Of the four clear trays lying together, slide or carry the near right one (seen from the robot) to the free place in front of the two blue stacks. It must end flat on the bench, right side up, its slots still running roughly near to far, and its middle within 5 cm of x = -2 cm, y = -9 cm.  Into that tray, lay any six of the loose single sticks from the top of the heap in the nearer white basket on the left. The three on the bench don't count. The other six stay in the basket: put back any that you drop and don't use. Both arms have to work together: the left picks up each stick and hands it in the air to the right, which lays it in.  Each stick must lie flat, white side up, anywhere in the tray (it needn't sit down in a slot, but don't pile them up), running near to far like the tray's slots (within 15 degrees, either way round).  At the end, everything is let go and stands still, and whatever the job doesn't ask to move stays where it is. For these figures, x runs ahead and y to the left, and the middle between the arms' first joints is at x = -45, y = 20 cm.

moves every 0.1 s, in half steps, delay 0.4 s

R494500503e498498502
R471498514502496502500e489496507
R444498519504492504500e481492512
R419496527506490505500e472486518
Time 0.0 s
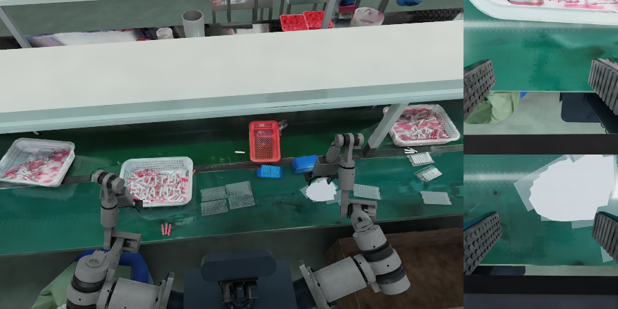C556 R599794407500600498600500508082e614763362 L386791373498600504600501510082e385771334

R395496529503488506500e466480523
R375496525503486506500e462474527
R364496518503484506500e458470526
R352496511503484508500e453466530
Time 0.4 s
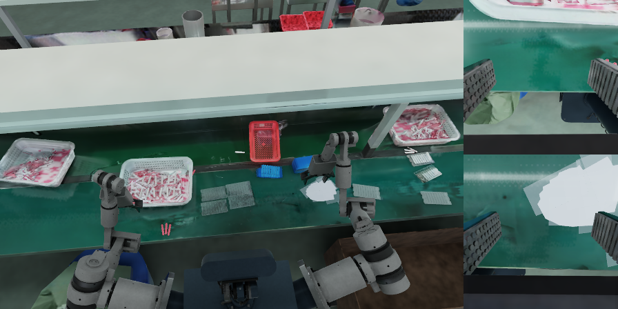C556 R592794410500600499599500512082e612762364 L386791373498600504600501510082e385771334

R348500497501486506500e451462530
R351500485502488504500e451456530
R360504472500492504500e451454528
R373508465498494502500e452454526
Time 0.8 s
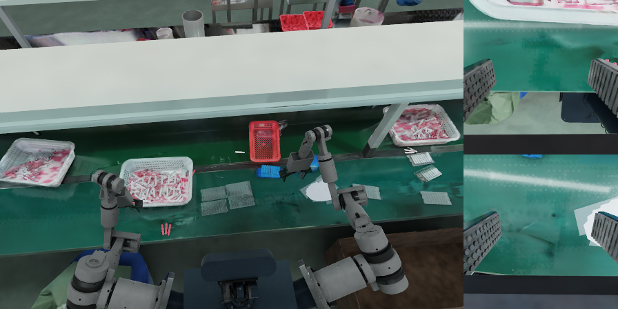C556 R566795415496600501598504522082e605756369 L386791373498600504600501510082e385771334

R387514460498496498500e452450524
R403516459498500496500e454450522
R421518463498504496500e458450518
R440518469500506496500e465454515
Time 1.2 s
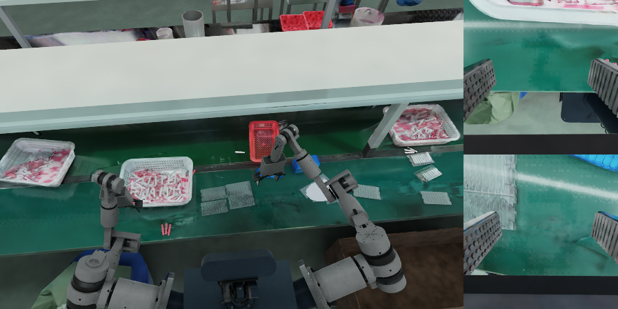C556 R536797411493600500596507528082e596747375 L386791373498600504600501510082e385771334

R454520474503506494500e469458513
R465516483503508494500e469462509
R473512490502508496500e475468508
R480506494502504498500e482476504
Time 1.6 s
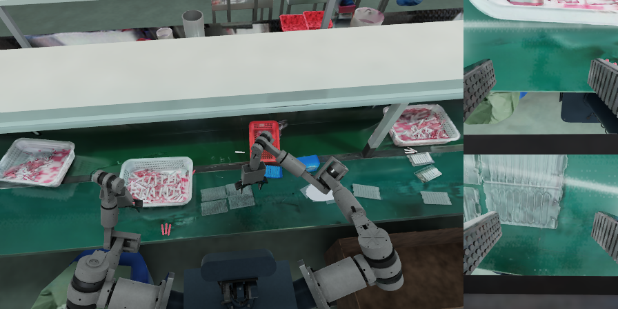C556 R519802403496600498597504525082e588738379 L386791373498600504600501510082e385771334

R484500495502502498500e488486503
R488496497e492494499
R488494497
R490494499
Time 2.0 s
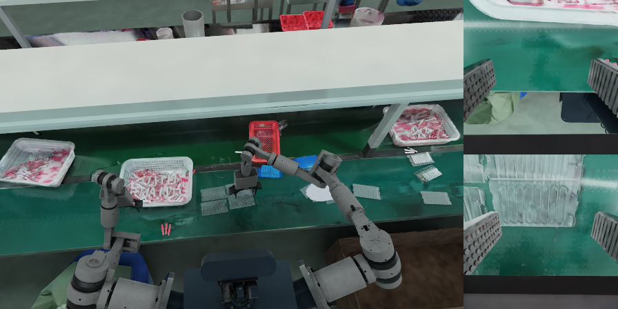C556 R514807400501600499598499519082e583731381 L386791373498600504599501510082e385771334

R490496499
R494498497
R496498498
hold
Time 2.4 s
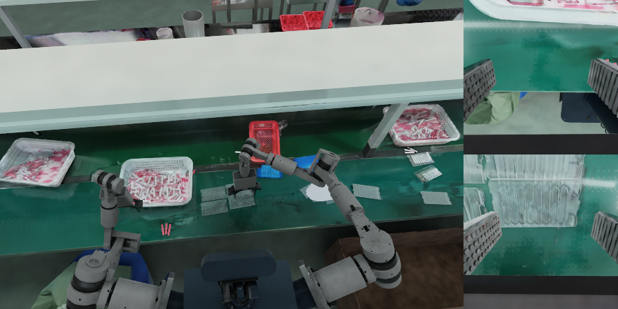C556 R513807399502600500598498518082e582729382 L386791373498600504599501510082e385771334

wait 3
L507502509502500500500e502502498
L531508533510500503500e512506497
L561516561522502506500e523510492
L590520578528506506500e531514487
L612518580532510505500e535514485
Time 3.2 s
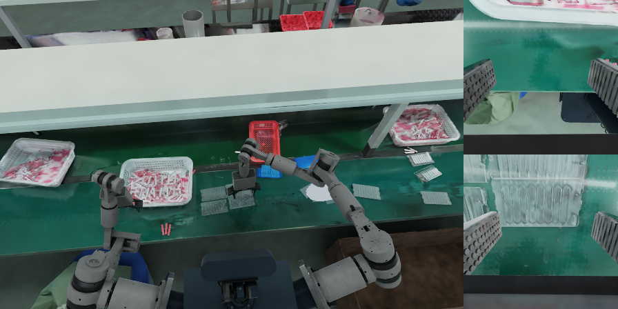C556 R512807399502600500598498518082e581729382 L386791373498600504599501510082e386771334

L628512575534512501500e537514485
L625508559528512498500e533512487
L609504542524512496500e529510488
L570502522514508497500e517508489
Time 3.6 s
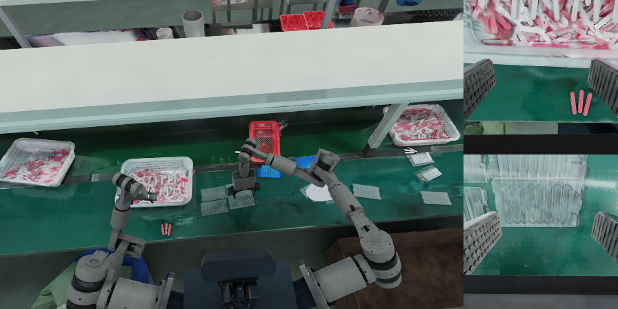C556 R512807399502600500598498518082e581729382 L401793388496597522600503508082e390773332

L528502506e506502497
hold
hold
hold
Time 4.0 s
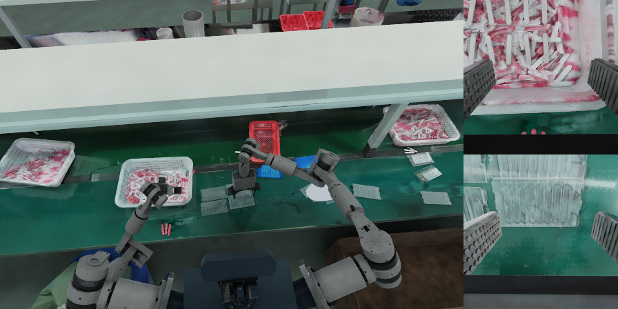C556 R512807399502600500598498518082e581729382 L426795400500591542600500501082e397775330

hold
R498512502 L498510504500500500460
R496522502 L497518508500500500460
R496528500 L497520508500498500460
R496528502 L497522508500498500470e478498496
R496528502 L497522510500498500490e472496498
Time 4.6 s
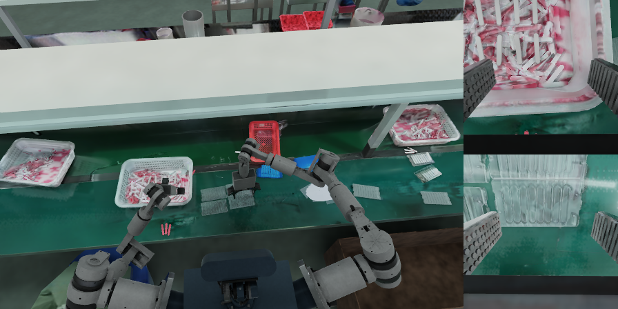C556 R512807399501600500598499518082e581729381 L428795400501591542600499500077e397775329

R498518500 L495514506
R498516500 L498512504
R496522502 L497516508
R498524500 L497518508500498502500
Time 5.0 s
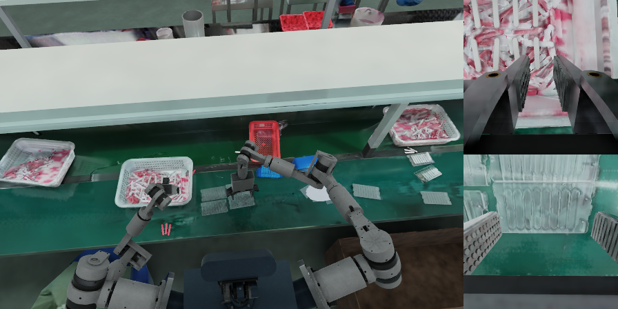C556 R510812400501600500598499518082e580731380 L428799403500590543600499501023e395776328

R498520500 L497516506
R498518502 L499514506e480494502
R498516500 L497512506500498500500e478492504
R498514500 L495510506
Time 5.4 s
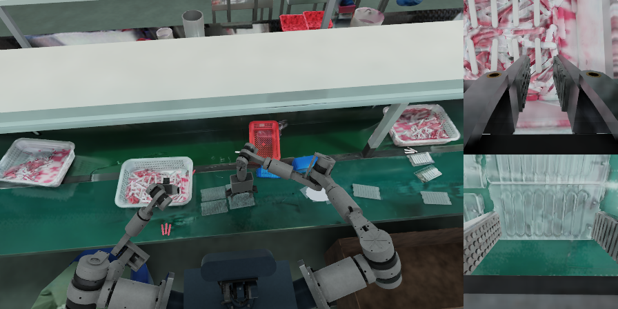C556 R510816400501600500598499518082e579733379 L427802404500590543600499502022e393776327

R498510500 L498508502
R498508500 L500508502
R500506500 L500510504
R500504500 L498510504500498500500
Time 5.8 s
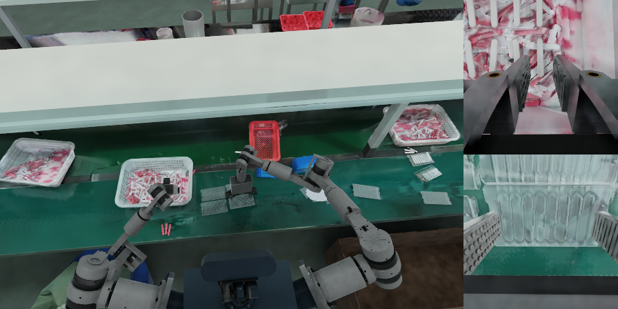C556 R509820400501600500598499518082e578734379 L427805406499590543600500503022e390775327

R500504500 L498510504e488494503
R500504500 L500508504e486494505
R500504500 L498506504
R500504500 L500506502
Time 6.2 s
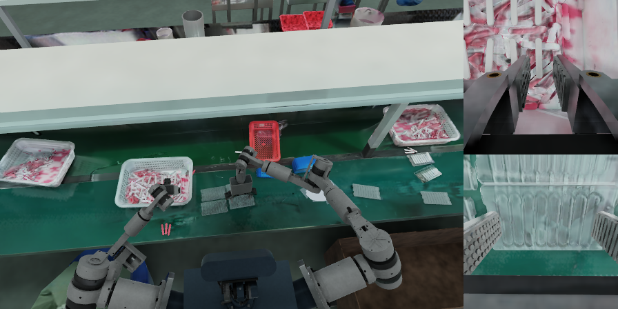C556 R509822400501600500598499518082e578735378 L427807406499590543600500503022e390775327

L500506502
R500502500 L500506502
R500504500 L498504502
L498504502
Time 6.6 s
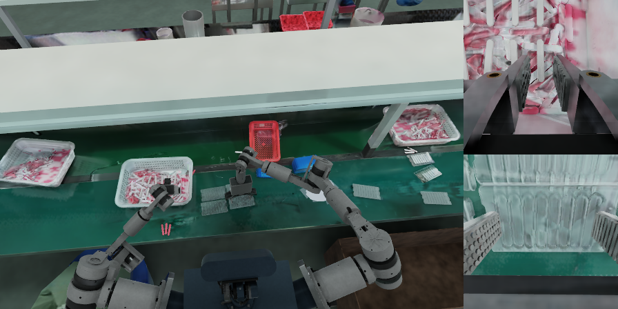C556 R509822400501600500598499518082e577735378 L427808407498590543600500504022e388775327

R500502500 L500504502
R502502500 L500504502500498500500
R502504500 L500504502e490494505
L500506500e488494505
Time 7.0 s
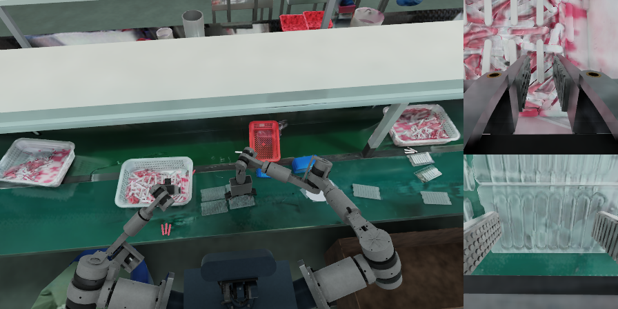C556 R509823400501600500598499518082e577736378 L427809408499590543600500504022e388775327

L498504502
R500502500 L500504502
R500504500 L500504502
L500504502
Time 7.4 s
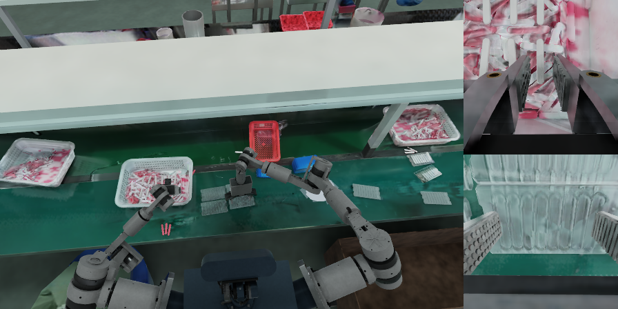C556 R509823400501600500598499518082e577736378 L427811408498590543600499505022e387775327

hold
hold
hold
hold
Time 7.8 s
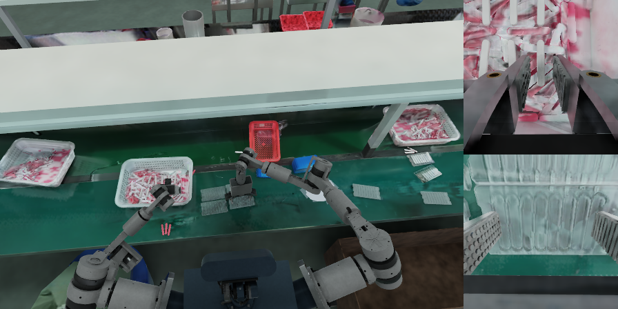C556 R509824400501600500598499518082e578736378 L427811408498590543600500505022e386775327

R512500499 L500506498
R524500496 L500510498
R530502497 L500512496
R528502496 L498512496
R526500496500502500500 L498514498
R528500496 L500514498
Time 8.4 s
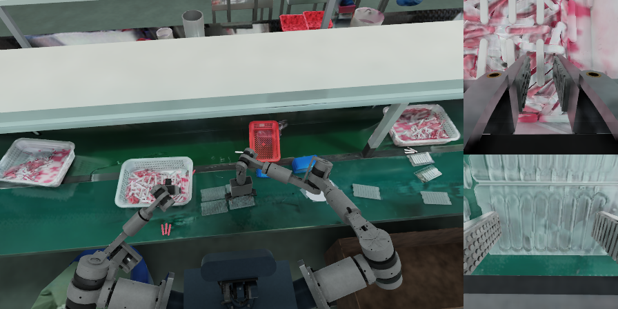C556 R510824400500600500598500519082e579736378 L427812408498590543600499505022e386775326

R530502497 L500512496
R530500499 L500506498500500500495
R530500501500502500500 L500502498498500500495
R530500503 L498502498498500500493
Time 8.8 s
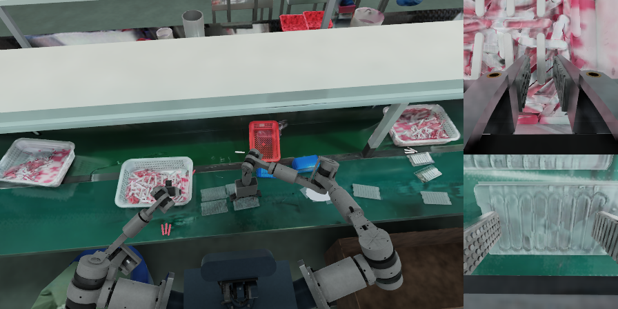C556 R516824398500600500598500518082e586738379 L426815408498590544600500505022e386776325

R530500503 L500502500500498500493
R530502503500504500500 L500502498500500500493
R530502503 L502502498500500500495
R530500501 L500502498500500500495
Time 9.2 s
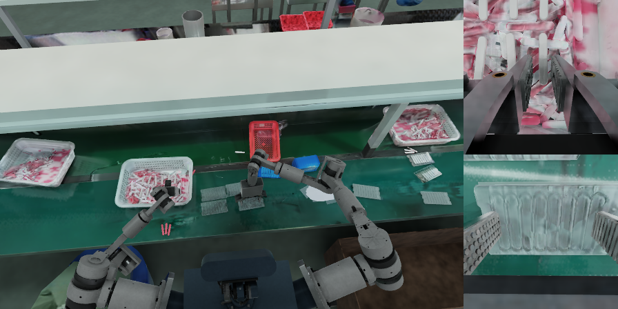C556 R522824398500600500598500518082e592738379 L426815409498590544600500505017e385776324

R518500502 L500504498498500500495
R520500502 L500502498498500500495
R524500500 L502500498500500500495
R530502503500504500500 L502502498500500500495
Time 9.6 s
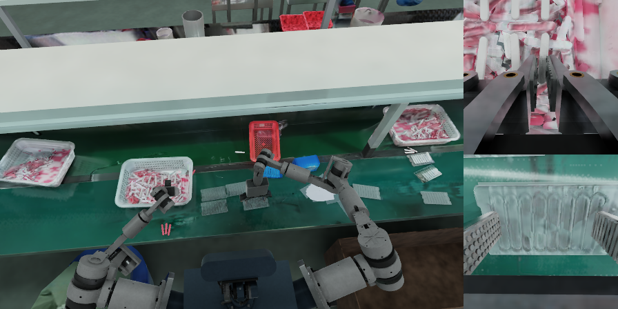C556 R527824398500600500599500516082e598739380 L425815409497589545600500506008e385776324

R530500503 L500502498500500500507e492496503
R532500503 Le492496503
R532502503
R528500502
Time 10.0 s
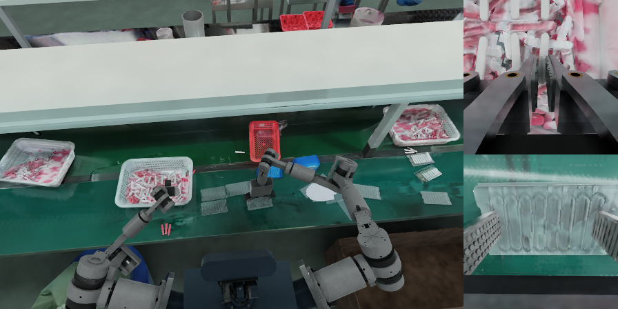C556 R533824399500600500599500515082e603738380 L425815409497590544600500506007e385775325

R518500502
R518500502500502500500 L500496498
R524500500 L502490498
R530502501500502500500 L502486498
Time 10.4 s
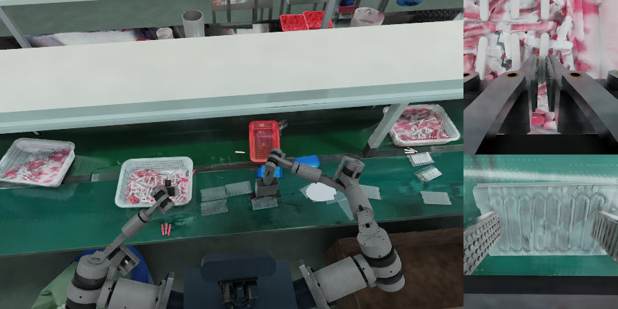C556 R538824399500600500599500514082e608738379 L425815409497589545600500506007e384775325

R530500503 L500484500
R530500503500504498500 L500486500
R530500501 L500484502
R530500503 L500484500
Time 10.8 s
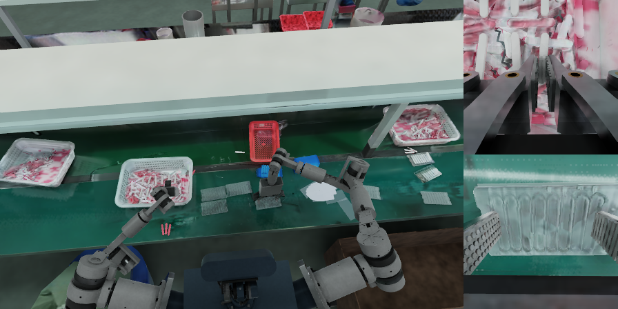C556 R543824399500600500599500514082e613738379 L425814408497590543600500506007e385775325

R520502502 L500490500
R518500502 L504492500500504500500
R524500500 L504490498500510500500
R530500501500502500500 L504488498500512500500
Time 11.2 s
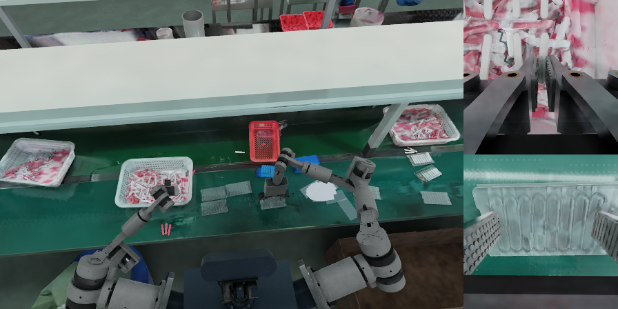C556 R549824399500600500599500512082e618737378 L426811407497590543600500506007e385774327

R530500503 L502488496500510500500
R530502503500502500500 L504488496500510500500
R530500501 L504488498500510500500
R530500501500502500500 L504488498500510500500
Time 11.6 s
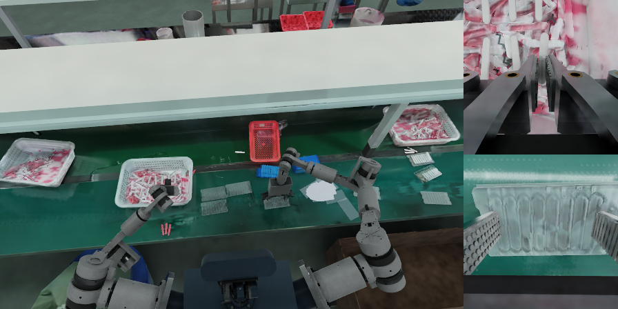C556 R553824400500600500599500512082e622737378 L427810407500590543600500501007e384774327

R520502502 L502492498500506500500
R506488501 L502488498500508500500
R498476496 L506484495500514500500
R498472496 L506480495500516500500
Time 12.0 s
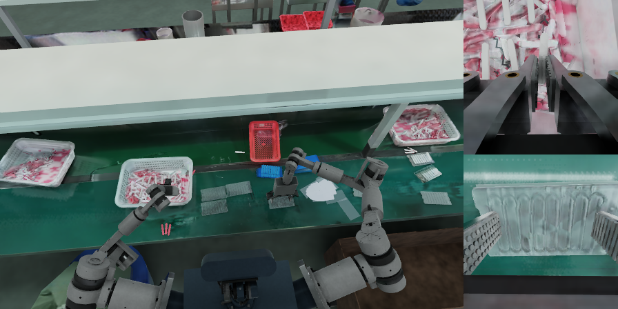C556 R560824400500600500600500510082e628735377 L428807406503590543600500492007e382773328

R498472498 L506480497500514500500
R498474498 L506480497500514500500
R497476492500500500495 L506482497500512500500
R497478486500500500495 L506482497502510500500
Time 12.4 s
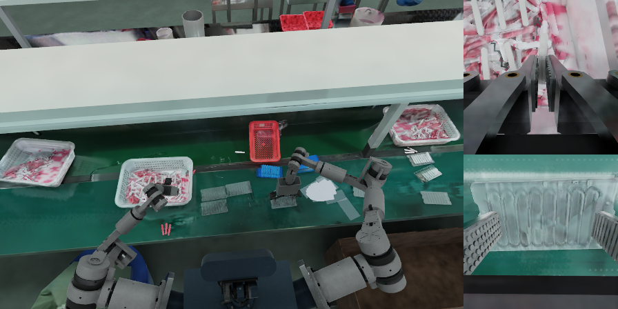C556 R562821399501600500600499510082e630734377 L429804405507591542599500483007e381771329

R496478482500500500495 L506480495500510500500
R496480482500500500493 L506480495500510500500
R495480484500500500493 L508480497502510498500e506498505
R495480484502500500493 L506482495500510500500e508500505
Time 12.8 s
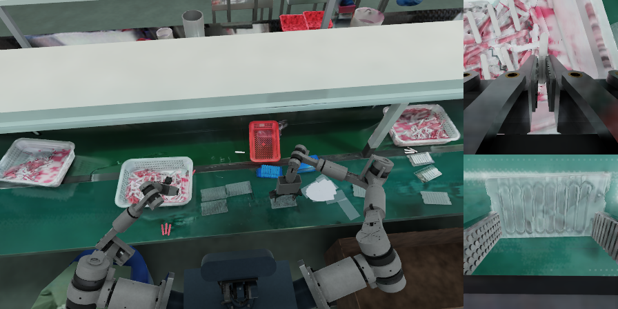C556 R561816397501600499600499510077e630731378 L431800404511590541597500474007e379770331

R494480481502500500493 L506482495500510500500
R495482484500500500493 L508482497500508500500
R499490494500500500493 L502492500
R500498500500500500493 L502498502
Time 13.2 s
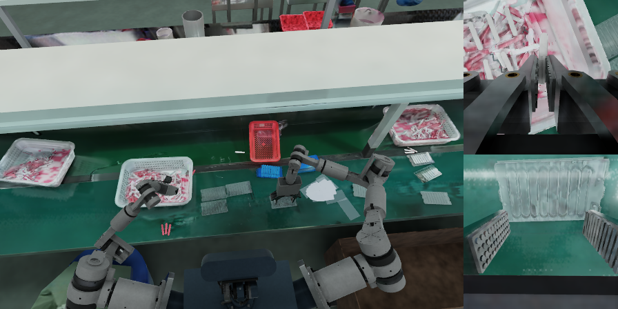C556 R560812393501600500600499510069e630730378 L431796403513590541595500468007e379769332

R500500500500500500493
R500500500500500500493
R500500500500500500493
R500500500500500500493
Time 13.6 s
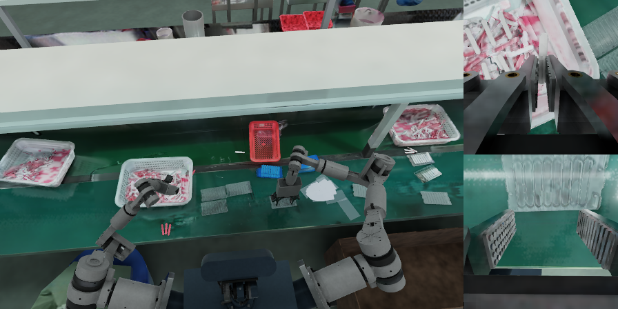C556 R559810391501600500600499510059e630729378 L433794402515590540593500463007e380768334

R500500500500500500493
R500500500500500500493
R500500500500500500495
R500500500500500500493
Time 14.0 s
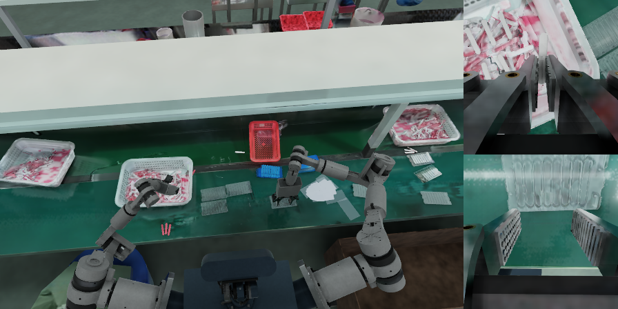C556 R559810391501600500600499510048e630729378 L433794402515590540593500463007e380768334

R500500500500500500493
R500500500500500500495
R500500500500500500493
hold
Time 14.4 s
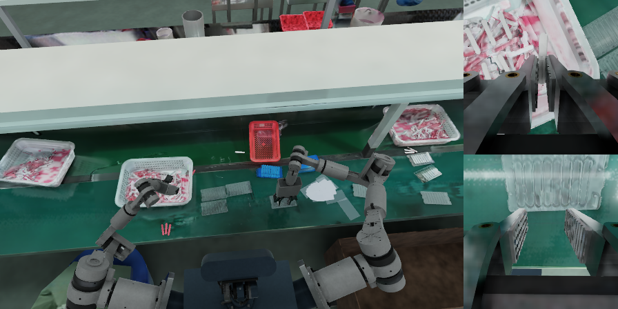C556 R559809391501600500600499510037e630729378 L433794402515590540593500463007e380768334

hold
hold
hold
hold
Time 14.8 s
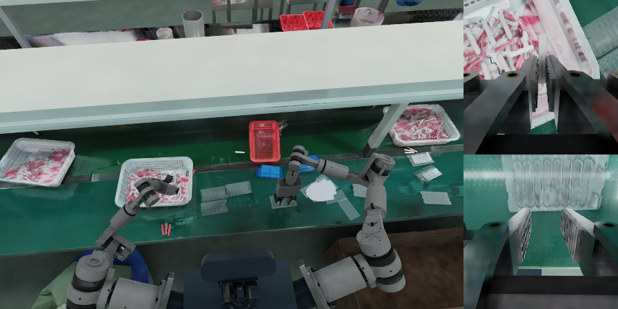C556 R559809391501600500600499510027e630729379 L433794402515590540593500463007e380768334

R496500502e498498502
R481496508506494503500e491488507
R461492515514486505500e485476513
R444488519517480508500e474464520
R430482522521472510500e468452523
R420476523525466510500e460442527
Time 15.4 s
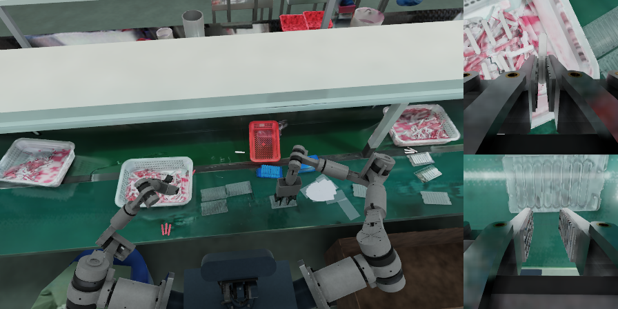C556 R558809392500600502599500511026e629727380 L433794402515590540593500463007e380768334

R412472518529462511500e454430526
R413468513529458511500e450420524
R415464505529454509500e450412520
R422462497532450507500e447404513
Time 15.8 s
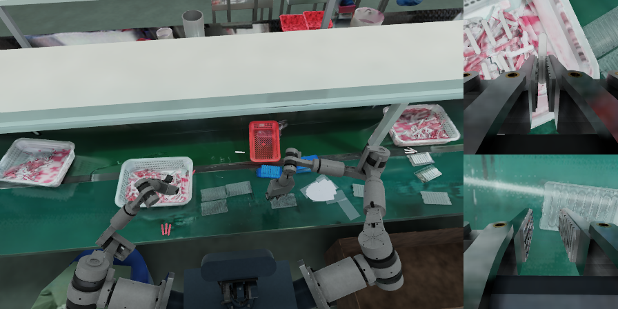C556 R546806396493599514596503527026e624720383 L433794402515590540593500463007e380768334

R433464488528448506500e449398508
R447466483526448504500e452394500
R464468481524450500500e453396492
R480470480520452498500e457398484
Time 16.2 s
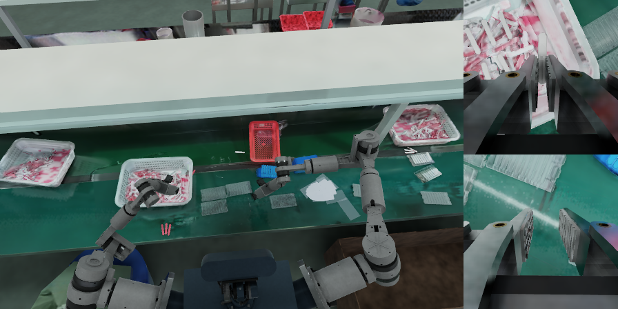C556 R524799398475591532579500561026e613700388 L433794402515590540593500463007e380768334

R496476480518454496500e462400479
R512480483517460493500e464408473
R519482486513468491500e470420471
R525484490511472491500e476430472
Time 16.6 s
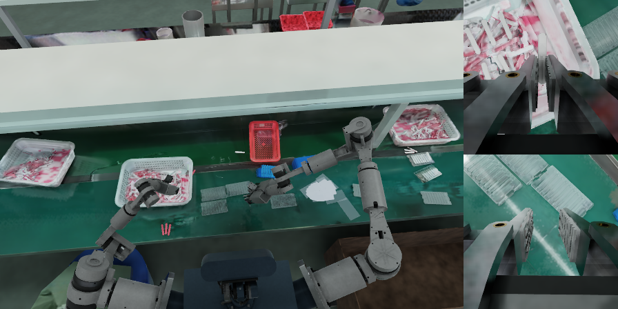C556 R516793394462586535555491583026e604681387 L433794402515590540593500463007e380768334

R525486492509476493500e482444474
R522490496505484494500e488458479
R512494499502492496500e493476487
R504498500e496494496
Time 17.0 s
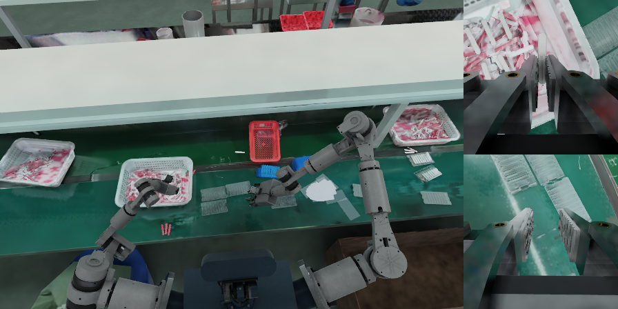C556 R518789390456584532528479594026e598663382 L433794402515590540593500463007e380768334

hold
hold
hold
hold
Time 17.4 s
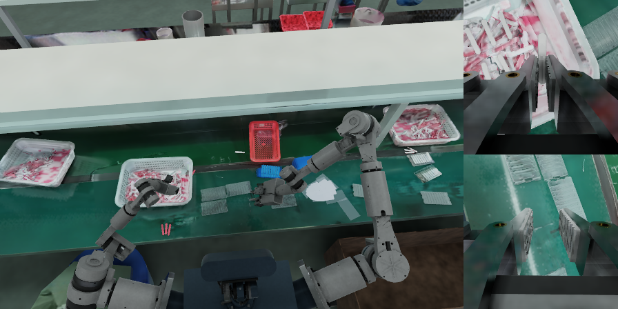C556 R521787389456585530518476595026e595655378 L433794402515590540593500463007e380768334

L514498501500506500500e502498504
L554492505502524500500e512488521
L604486507506546503500e525476540
L644482502507564507500e539462558
L667480492509576509500e550448569
L678478481513582509500e558438573
